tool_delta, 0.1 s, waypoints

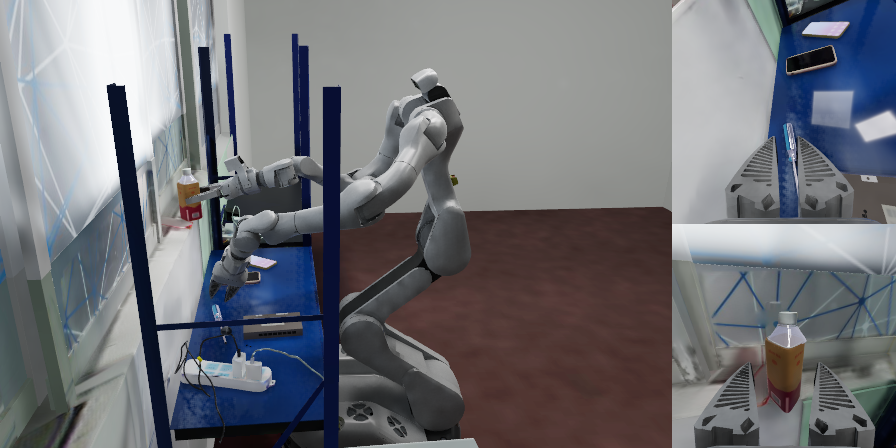R -490 610 1960, -96 28 10, 10 -1 100, 112. L -367 853 1675, -38 81 45, 93 34 17, 36. Base. Camera 931, 0 34 94, 100 0 0

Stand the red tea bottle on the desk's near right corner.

R499496511500500501501 L500500501500500500501 B500500501
